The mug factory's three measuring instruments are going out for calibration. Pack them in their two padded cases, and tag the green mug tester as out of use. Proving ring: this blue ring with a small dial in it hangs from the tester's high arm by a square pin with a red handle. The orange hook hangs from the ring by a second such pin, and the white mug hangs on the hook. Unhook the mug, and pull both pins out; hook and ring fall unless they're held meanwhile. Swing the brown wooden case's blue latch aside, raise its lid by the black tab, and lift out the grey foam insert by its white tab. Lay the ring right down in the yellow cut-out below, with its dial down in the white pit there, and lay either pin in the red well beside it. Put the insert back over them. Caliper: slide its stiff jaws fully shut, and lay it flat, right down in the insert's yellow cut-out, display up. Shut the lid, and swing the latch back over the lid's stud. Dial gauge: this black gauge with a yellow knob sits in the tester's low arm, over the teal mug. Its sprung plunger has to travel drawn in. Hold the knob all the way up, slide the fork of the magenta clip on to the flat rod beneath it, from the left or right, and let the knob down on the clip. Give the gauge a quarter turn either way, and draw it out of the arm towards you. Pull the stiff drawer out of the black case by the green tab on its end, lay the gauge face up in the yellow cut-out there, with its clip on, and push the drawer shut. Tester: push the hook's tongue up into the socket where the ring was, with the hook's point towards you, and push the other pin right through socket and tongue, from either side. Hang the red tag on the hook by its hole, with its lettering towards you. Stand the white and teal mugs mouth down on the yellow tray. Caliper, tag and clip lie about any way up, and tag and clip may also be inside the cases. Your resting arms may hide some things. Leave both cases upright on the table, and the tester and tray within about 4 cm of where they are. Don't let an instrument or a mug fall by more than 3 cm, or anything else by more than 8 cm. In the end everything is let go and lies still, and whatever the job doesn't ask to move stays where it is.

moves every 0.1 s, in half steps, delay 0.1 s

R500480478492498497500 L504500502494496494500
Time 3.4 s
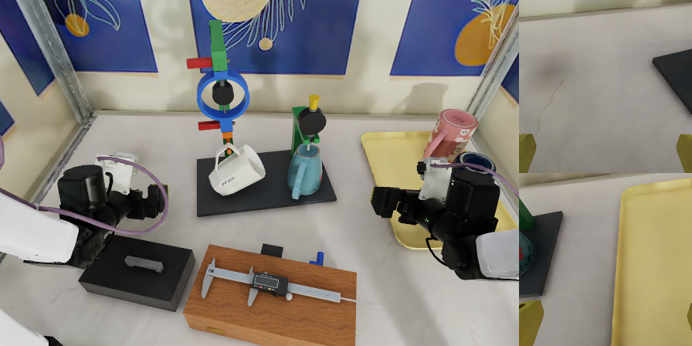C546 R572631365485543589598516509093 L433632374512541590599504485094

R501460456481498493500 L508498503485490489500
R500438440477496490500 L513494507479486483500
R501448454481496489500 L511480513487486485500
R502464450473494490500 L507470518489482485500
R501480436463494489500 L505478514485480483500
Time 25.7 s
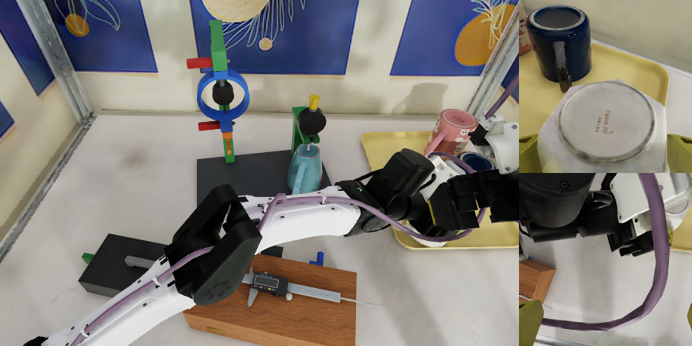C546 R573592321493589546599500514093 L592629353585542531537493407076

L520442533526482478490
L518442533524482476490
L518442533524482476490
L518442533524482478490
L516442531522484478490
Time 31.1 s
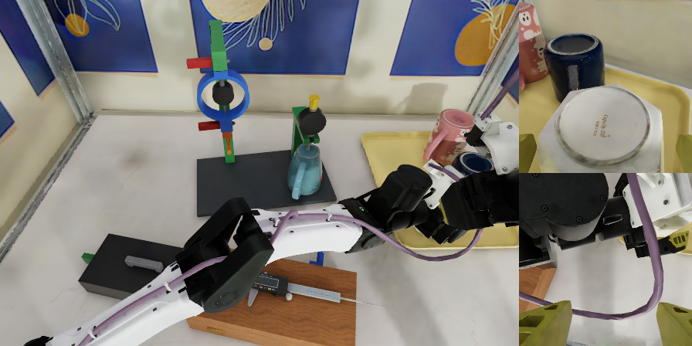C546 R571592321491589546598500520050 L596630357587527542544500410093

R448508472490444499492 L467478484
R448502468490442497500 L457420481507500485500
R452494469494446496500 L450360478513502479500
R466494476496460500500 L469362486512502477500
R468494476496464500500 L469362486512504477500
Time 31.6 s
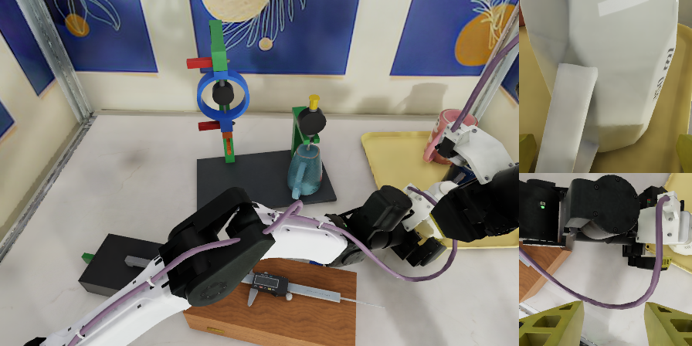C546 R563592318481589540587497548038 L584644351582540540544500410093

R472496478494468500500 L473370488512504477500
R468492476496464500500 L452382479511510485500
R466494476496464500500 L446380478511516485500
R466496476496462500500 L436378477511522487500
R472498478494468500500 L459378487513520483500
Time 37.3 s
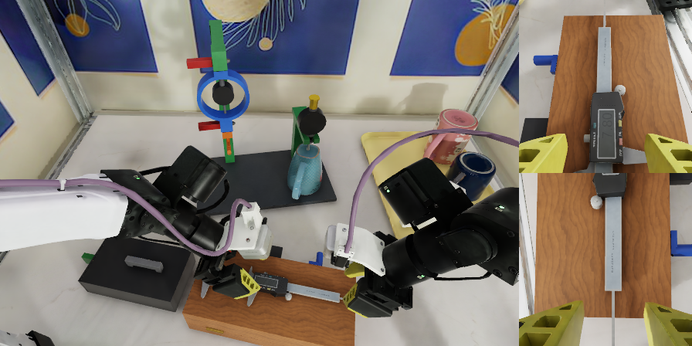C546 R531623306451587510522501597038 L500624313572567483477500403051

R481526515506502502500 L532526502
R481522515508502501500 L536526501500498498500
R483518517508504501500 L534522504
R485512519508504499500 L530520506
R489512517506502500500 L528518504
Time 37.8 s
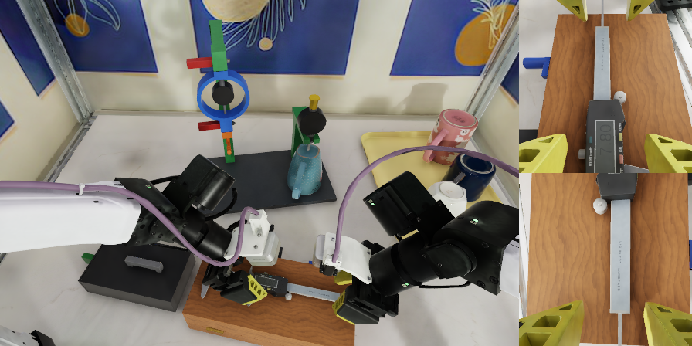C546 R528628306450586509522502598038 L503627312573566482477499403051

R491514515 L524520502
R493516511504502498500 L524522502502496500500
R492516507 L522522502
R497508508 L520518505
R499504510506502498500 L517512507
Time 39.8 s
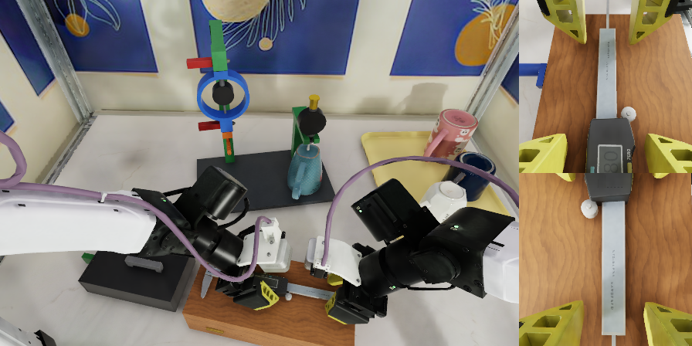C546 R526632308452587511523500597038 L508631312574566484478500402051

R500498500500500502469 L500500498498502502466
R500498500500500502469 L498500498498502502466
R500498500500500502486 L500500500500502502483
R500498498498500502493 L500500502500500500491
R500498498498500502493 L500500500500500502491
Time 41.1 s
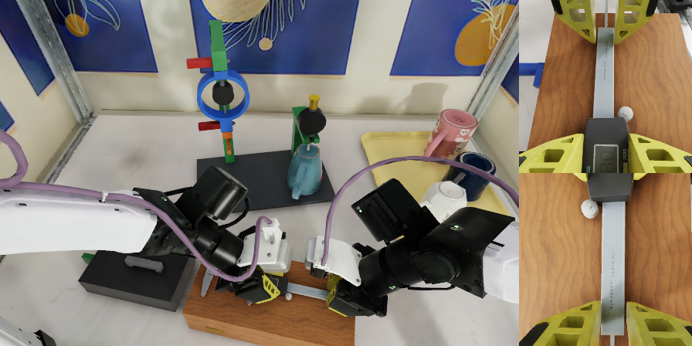C546 R526632308452587511523500597015 L508631312573566483478499402027

hold
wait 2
R510506493498502494490 L492508503498498504490
R521516490495504488490 L484516501497496508490
R521516490493504488490 L466518502499498508490
R521516490493504488490 L448518506499500508490
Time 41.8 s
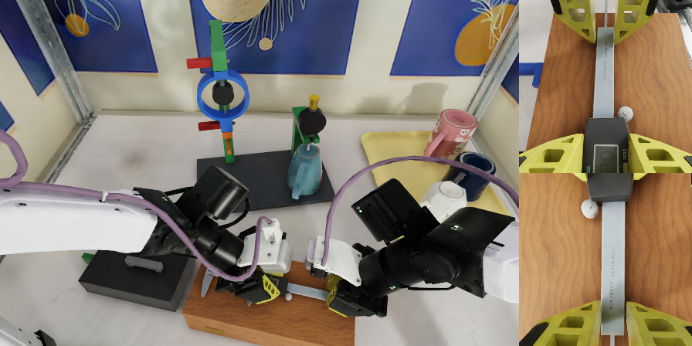C546 R526632308452587511523500597015 L508631312573566483478499402027

R521516488495504488490 L434518509499500508490
R523518488493504488490 L419518510499498510490
R523518488493502486490 L418520508499496510490
R525520486493502486490 L424518505499496510490
R525520486493502486490 L428520505499496510490
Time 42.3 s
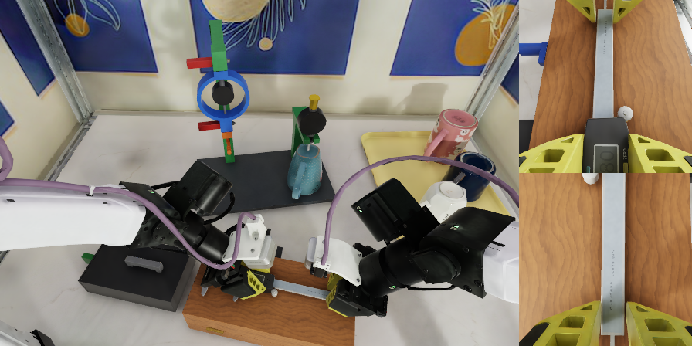C546 R527632308452587511524500597015 L501631314573566482476499403027

R527520486493502486490 L430520505499496510490
R527522484493502484490 L430520505499494510490
R529522484493502484490 L430520505499494510490
R529522484493502484490 L440520502499492510490
R535526479491502481490 L446524500499492512490
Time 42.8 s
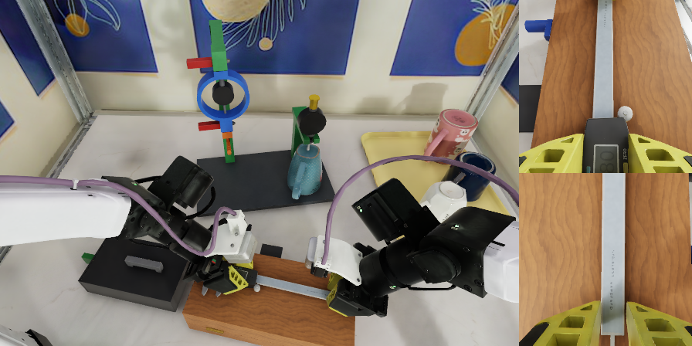C546 R527632308452587511524500597015 L494631316572566481476499403027

R540530477488504479490 L452526501499490514490
R540530477488504479490 L456526501499490514490
R544534475488504477490 L452528501499488516490
R550536470486504473490 L448530502499488518490
R550538470486504473490 L448532502499488518490
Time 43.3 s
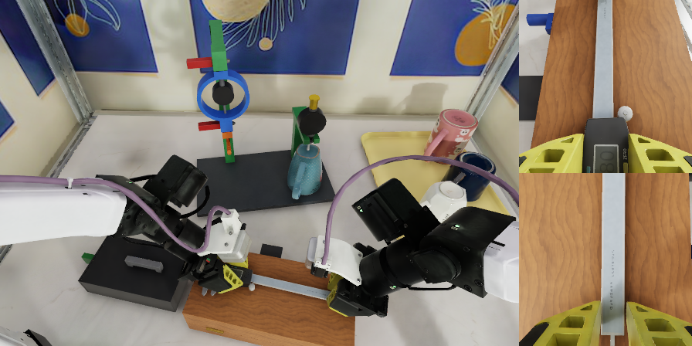C546 R527632308453587511524500597015 L492631316572567481476499403027

R556540468484506471490 L448534504497486518490
R560542466484506469490 L446536504497486520490
R560544466484506469490 L446536504497486520490
R558542466484506469490 L448536504497486520490
R558542466484506469490 L448536504497486520490
R558542466484506469490 L448536504497486520490
R558542466484506469490 L448536504497486520490
R558542466484506469490 L448536504497486520490
R558542466484506469490 L448536504497486520490
R558542466484506469490 L448536504497486520490
R558542466484506469490 L448536504497486520490
R558542466484506469490 L448536504497486520490
R558542466484506469490 L448536504497486520490
R558542466484506469490 L448536504497486520490
R558542466484506469490 L448536504497486520490
R538530477488504479490 L462526503499490514490
R521518486493502488490 L476516502499494508490
R510508493498502496490 L488508501500496504490
R496498502500500502490 L500500502500500498490
R500500500500500500522 L498502502
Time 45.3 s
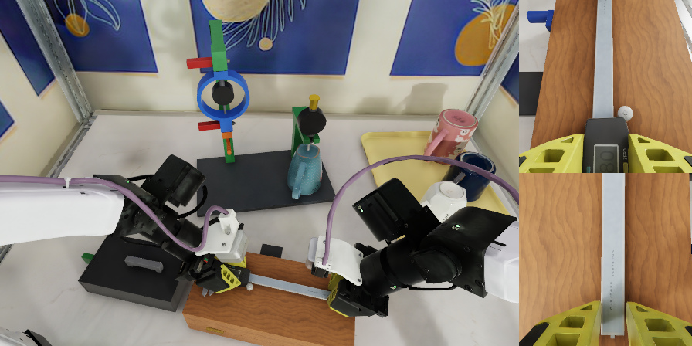C546 R527632308453587511524500597015 L491631316572567482476499403027

R504502498498500498522 L494504504500498502490
R504504498500500498516 L494504504
R508504501 L494504504
R514502501500502494500 L494504504
R520498499499502492500 L494504504
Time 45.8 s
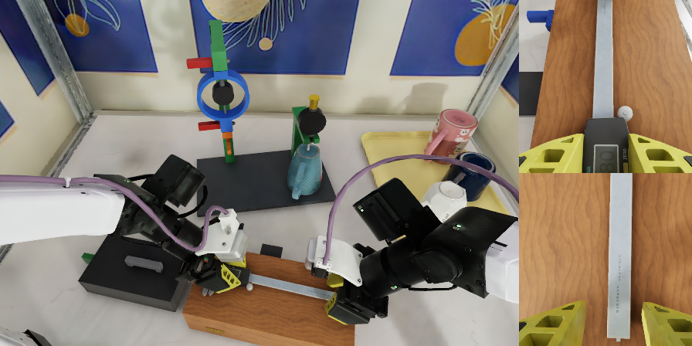C546 R526631307450586510522502597035 L491631316572567481476499403027

R526490496499504490500 L490476499498498504490
R532484496499504490500 L485448491494498506490
R536472497499504492500 L471442512496496502490
R540468499499506492500 L456438533502492496490
R536470497499504492500 L455444541507492489490
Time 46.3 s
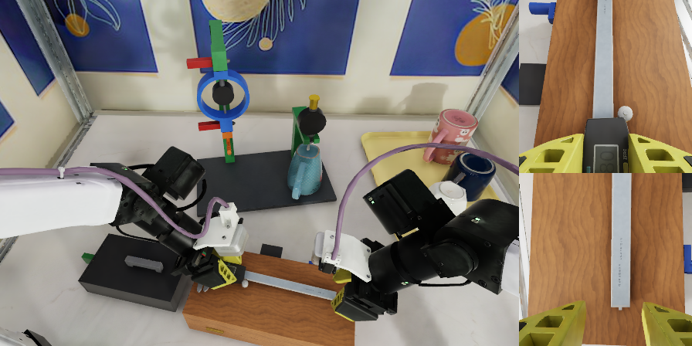C546 R528626307450586511522501597035 L488629318568571482479495402027

R528488494497504490500 L451456544507494487490
R524504492495502488500 L451466542507496485490
R520514495495504488500 L443476546505496486490
R518512499497504490500 L466478529503500484490
R516512501497504490500 L470482524501502482490
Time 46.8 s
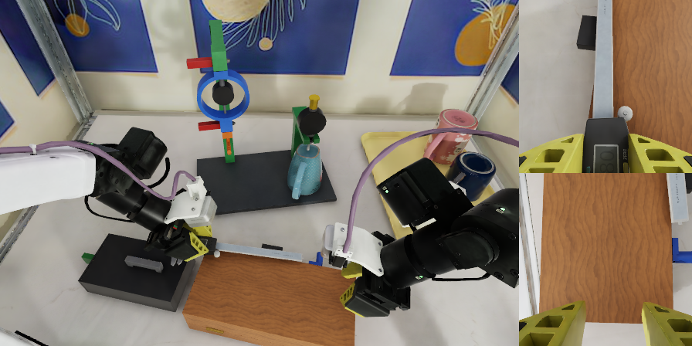C546 R530621306450586511522501598035 L475627330568573492490498400027

R516510503497504490500 L466480529503500482490
R514510503499504492500 L455480541503496480490
R512508505499504492500 L470476532503498480490
R508508505500504494500 L472478530503500482490
R506508504 L468480530501498482490
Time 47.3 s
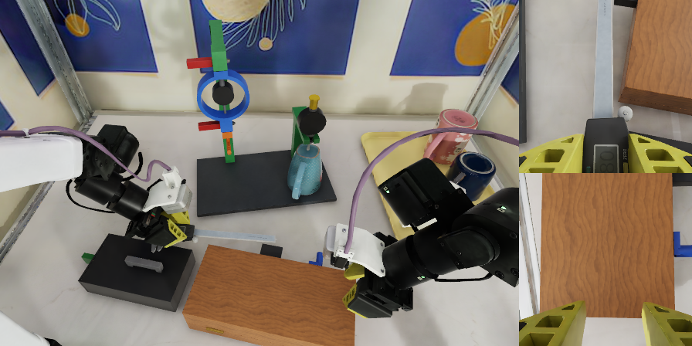C546 R532622306451587510523501597035 L464629339568573497495500400027

R504504504 L457482541501494480490
L470478530501496480490
L472478528501496480490
L470478532501496480490
L459482543501492480490
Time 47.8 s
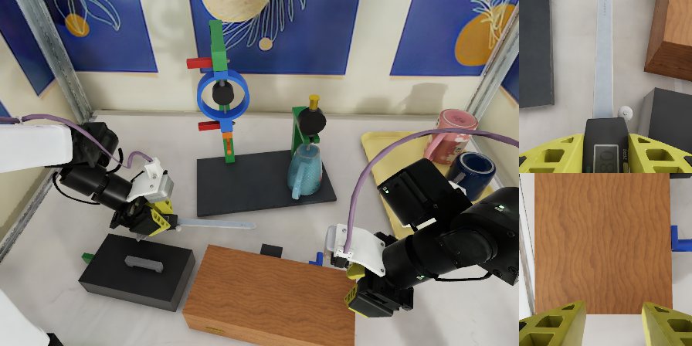C546 R532623306453588511524501597035 L454632347568574500500500400027

L470478532501494480490
L472478530503494480490
L470478532501494480490
L457482543501490480490
L470480530501490480490
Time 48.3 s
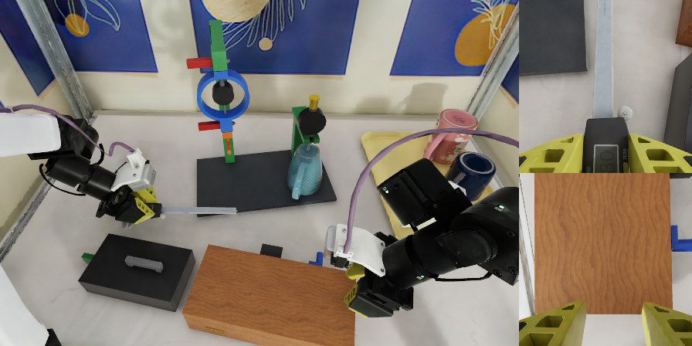C546 R532623306453588511524501597035 L443634357567574505506501400027

L472480528501492480490
L470478532501492480490
L457482547501488480490
L470480532501490480490
L472480530501490480490
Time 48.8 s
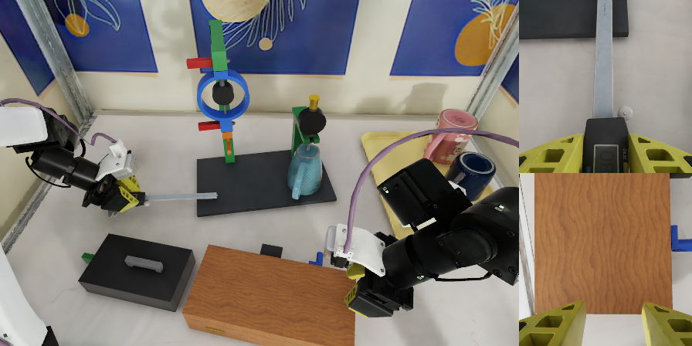C546 R532623306453588511524501597035 L432636366567574511513502401027

L472480532500490478490
L459482545501488480490
L470480532501490480490
L470480530500490478490
L476478528498490478490
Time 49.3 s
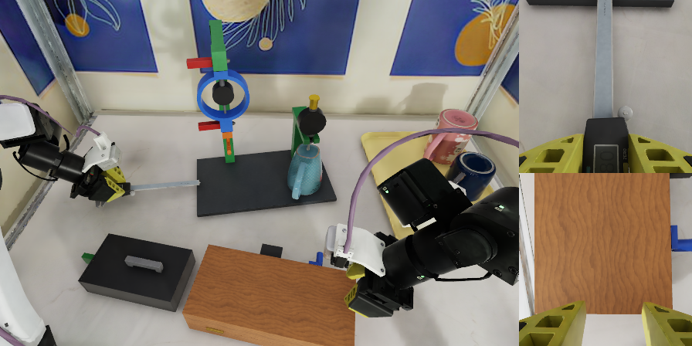C546 R532623306453588511524501597035 L421638375566574516519503402027

L472480532500488478490
L474480528500488478490
L487476517500492478490
L499484510500494478490
L508488505500496478490
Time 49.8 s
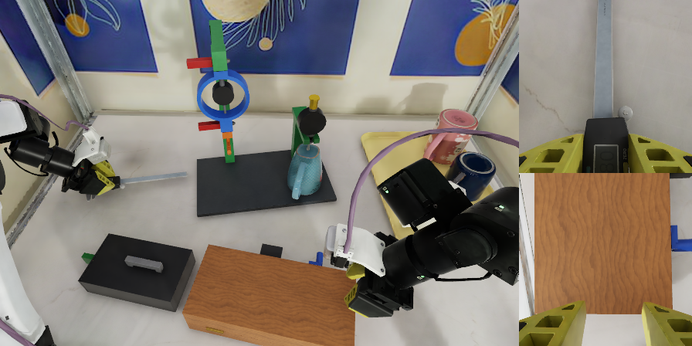C546 R532623306453588511524501597035 L413640382565574519524504403027

L510492503500496478490
L508492505500496478490
L507490508503494480490
L505486508505494480490
L505486510505494480490
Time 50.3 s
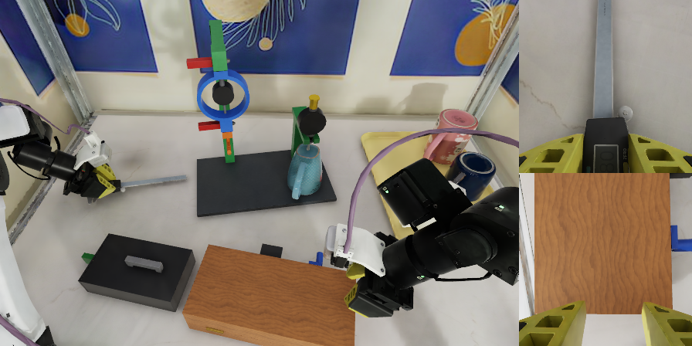C546 R532623306453588511524501597035 L412644382566573518525501403027

L503488512507494479490
L505486512507494481490
L509478511509496481490
L509476511509496483490
L509476511509496483490
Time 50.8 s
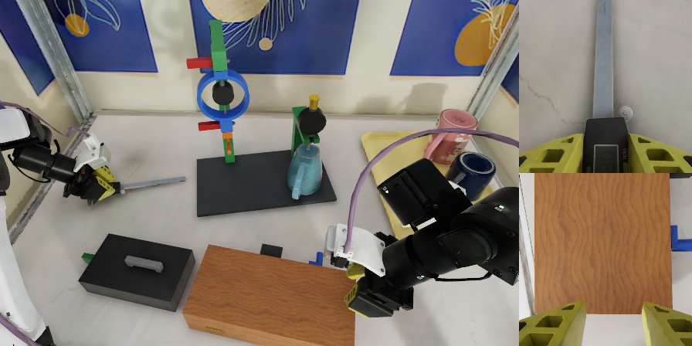C546 R532623306453588511524501597035 L411645382566573517526500403027

L509476511509496483490
L509476511509496483490
L509476509507496483490
L509480507507498485490
L508484505505498488490
L508488503503500492490
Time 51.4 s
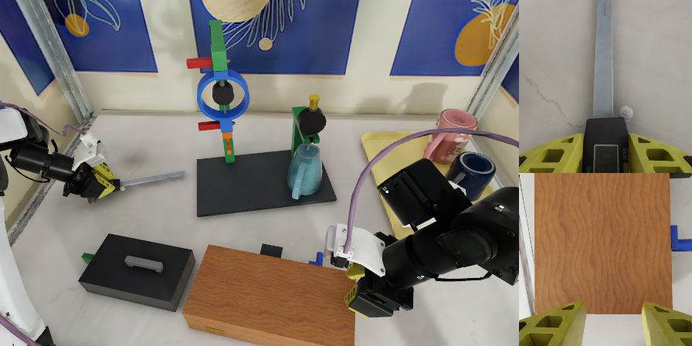C546 R532623306453588511524501597035 L412644383569569520527501404027

L506492502
L502496500
hold
L502502496
L502502496
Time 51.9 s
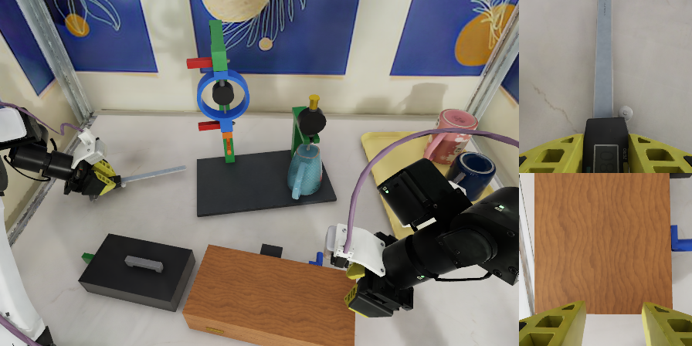C546 R532623306453588511524501597035 L412642384571567522527503404027

L502502496
L502502496
L502502496
L502502496
L502502496
L500502498
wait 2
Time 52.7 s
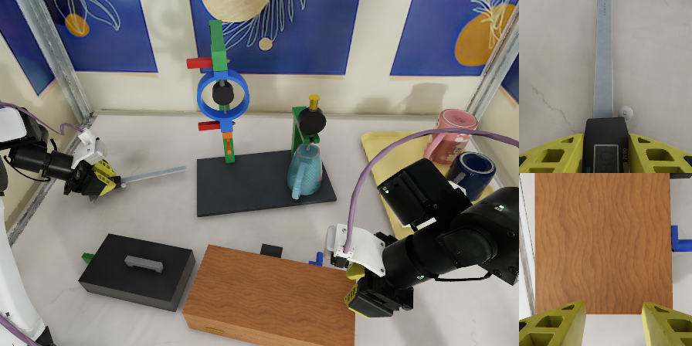C546 R532623306453588511524501597035 L413642384572566522527502404027

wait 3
L498512500
L498520502
L496526502500500502490
L496526504
L494520506504500504490
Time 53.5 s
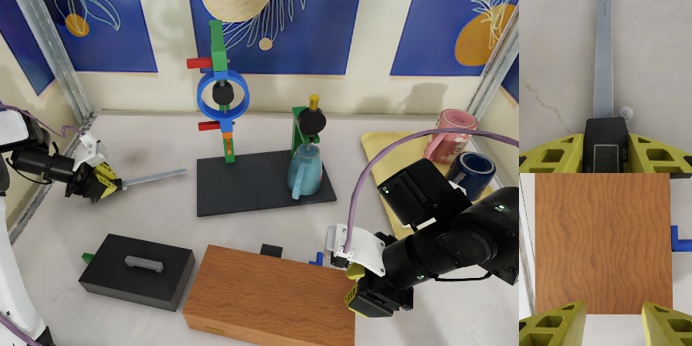C546 R532623306453588511524501597035 L413644384572566520527499404027

L494520506506500504490
L496524502
L498528500502500504490
L500526496
L500524496
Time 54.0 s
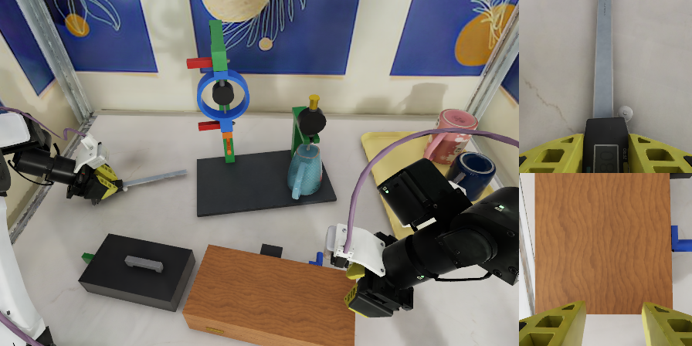C546 R532623306453588511524501597035 L412646384572566521527501404027

L500520496
L500520496
L500518496
L500518496
L500516496
L498510498
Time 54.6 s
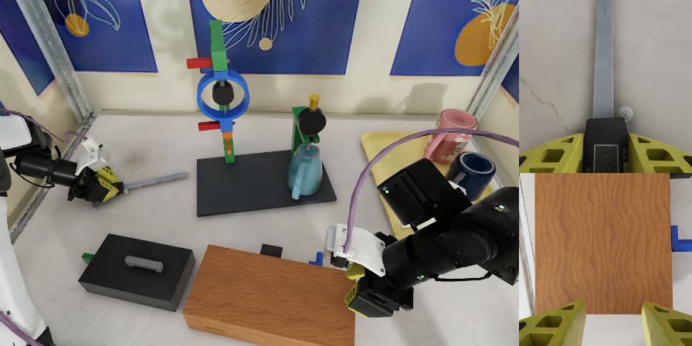C546 R532623306453588511524501597035 L413647384572567521527501404027

L498506500
hold
hold
R470500506502500500495 L498502500500498500518
R441500512502498500495 L500502500500500500518
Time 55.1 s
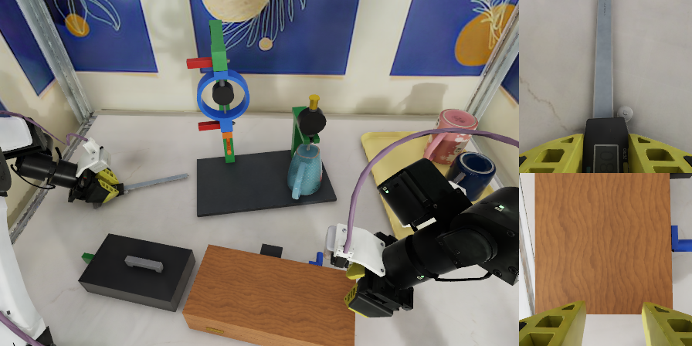C546 R532623306453588511524501597034 L412648384571567521527501404029

R419498520 L500502500500500500513
R410488535508502501500
R407480543512506503500
R407480545512508505500
R407482541512508505500
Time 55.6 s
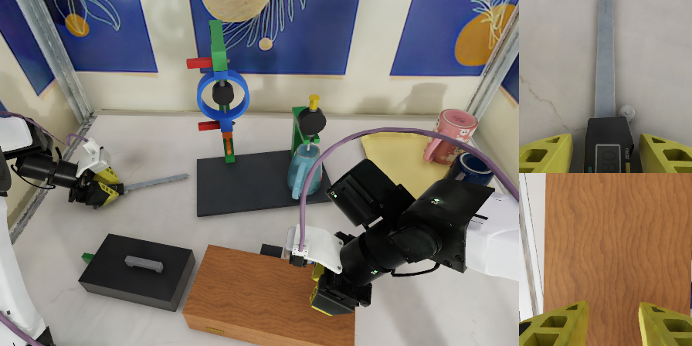C546 R517624307454588505521505598031 L412648384571567521527502404043

R405484541512508503500
R405482539512506503500
R405482539512506503500 L498492496
R405482539512506503500 L495482492496500498500
R406484535510506503500 L493474488
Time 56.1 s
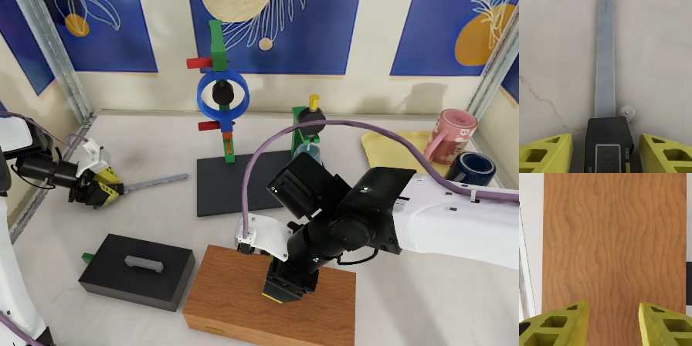C546 R500624312453588506522504598031 L412648384571567521527502404043

R404486533510504503500 L483456487496496498500
R406486533510504503500 L473436490500494500500
R406488531510504503500 L468420494502492502500
R406488529510504503500 L475422492502484504500
R406488529510504501500 L487428489500476504500
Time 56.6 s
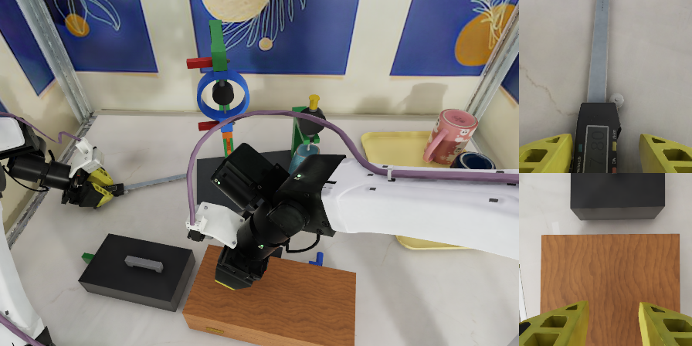C546 R482623317452587507522504597031 L410646381572566521531496405043

R406490527510502501500 L497436484498470504500
R410492525508502499500 L497452488496466504500
R415498520506502498500 L492462495496464506500
R419502518506502496500 L488466499498462506500
R429524513506504494500 L486464497497456508500
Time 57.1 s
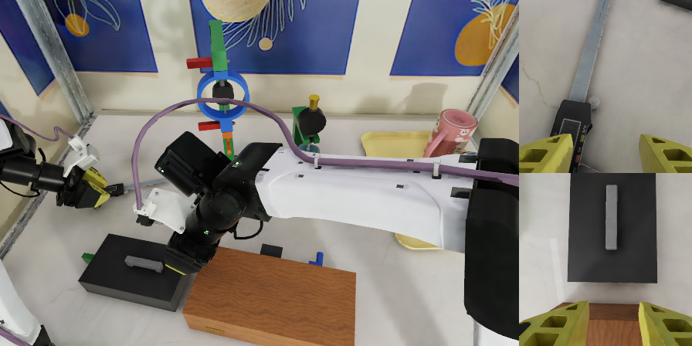C546 R462621323448585509522502598031 L411641375569568527546489412043

R438544508503504492500 L484462497497450508500
R466544502503504490500 L484460495495446510485
R484530501503502492500 L482460499495444510485
R494508500506502496500 L482462499495442510492
R494498502508502497500 L484464499495442510500
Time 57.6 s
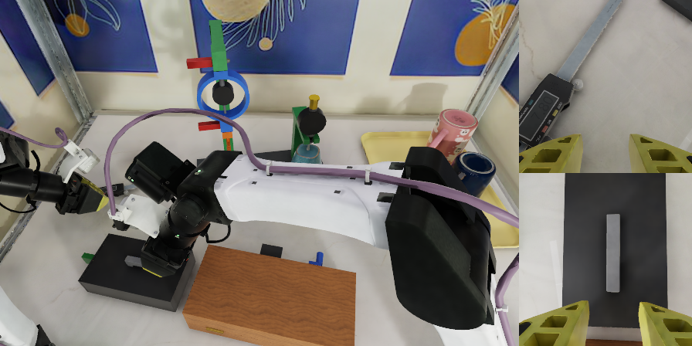C546 R454627324450586509522503597031 L412639368557572539571480433029

R494498502508502497500 L484466499495442508500
R494498502508502497500 L486466499495442508500
R494498500506500498500 L488464501497442510500
R494498500 L490464499497442510500
L488462499497442510500
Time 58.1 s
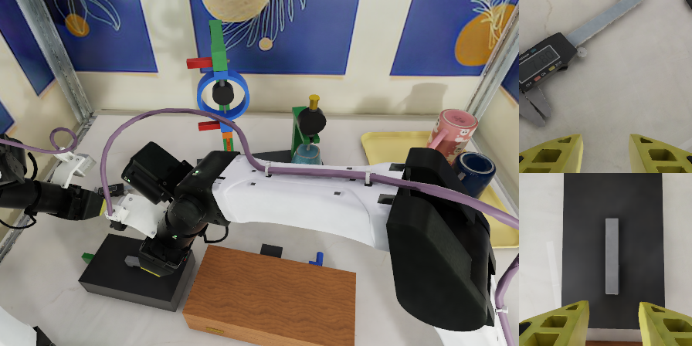C546 R453625324450586511523501597031 L412638362544578545588474460029

R502508500 L486464499497442510500
R506512498 L484466497497440510500
R504510496 L485466493495440510500
R502504498 L485466493497438510500
L483464491497438510500
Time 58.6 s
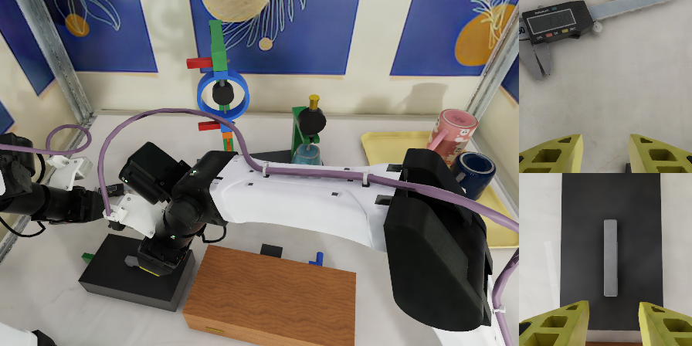C546 R453626324451586512523500597031 L414637357527584547596473492029

L483468487495438508500
L483470483493438509500
L486474477491436509500
L488476471489436509500
L486474467491436509500
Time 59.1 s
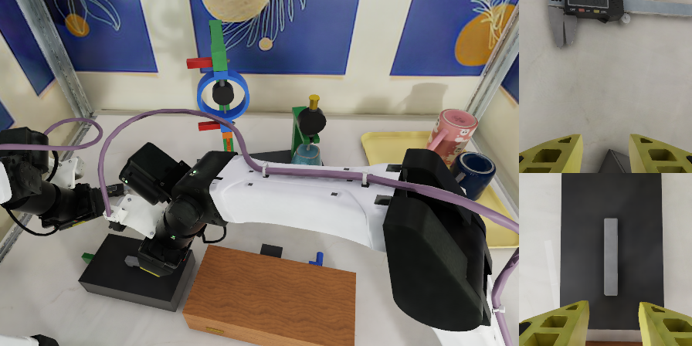C546 R453626324451586511523500597031 L415634353511589545594476526029

L484474467491436509500
L482472467491436509500
L484470469491436511500
L482464473493436511500
L482454479497436512500
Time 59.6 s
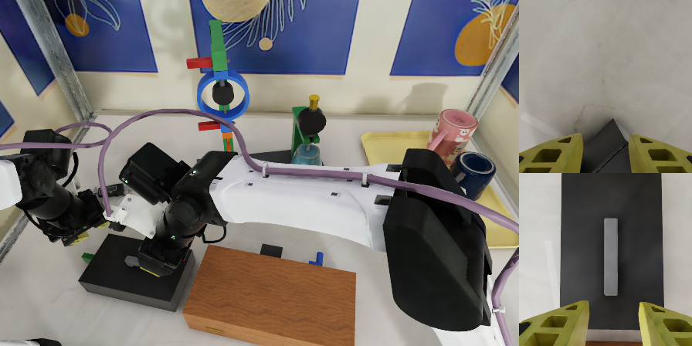C546 R453626324451587511523500597031 L416636343496596529578485561029

L481450483499436512500
L483454481497436512500
L484456477497436512500
L484462473493438513500
L486468471491438513500
